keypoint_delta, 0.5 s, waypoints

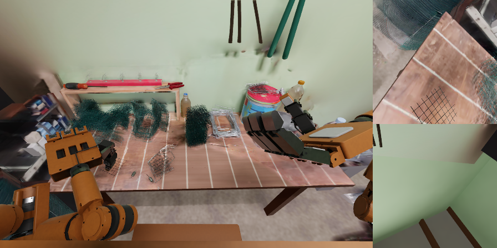R 266 228 335, -30 -54 79, 55 57 61, 114, tips -131 -32 146, -225 -161 110, -203 -194 106, -175 -220 94. L -342 496 311, -1 99 -10, -100 0 8, 115, tips -130 41 142, -208 171 110, -184 202 109, -153 224 98. Base. Head 0 43. Camera 627, 0 68 73, 100 0 0

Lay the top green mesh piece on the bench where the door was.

done
